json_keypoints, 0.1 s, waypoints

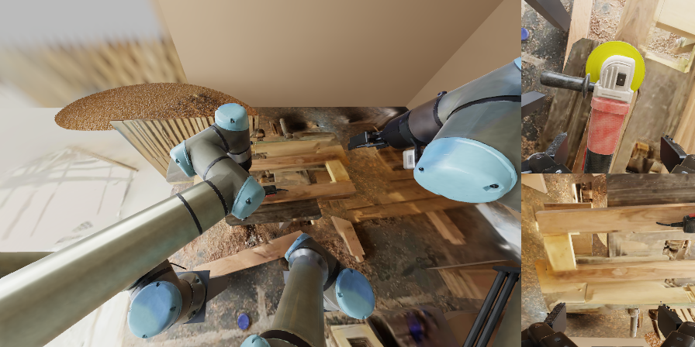R 377 -343 436, 48 -1 -88, -1 100 -2, 88. L 386 39 243, 5 -3 -100, 93 36 3, 88. Camera 72 5 768, 54 -5 -84, -6 -100 3
{"right": {"points": [319.3, -341.6, 541.0, 377.6, -396.4, 436.6, 376.2, -288.8, 434.8]}, "left": {"points": [379.9, 42.7, 362.5, 435.8, 58.3, 244.5, 335.7, 19.1, 241.0]}}

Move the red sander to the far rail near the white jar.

{"left": {"points": [386.3, 20.6, 324.7, 439.1, 33.0, 204.9, 334.4, 8.2, 204.5]}}
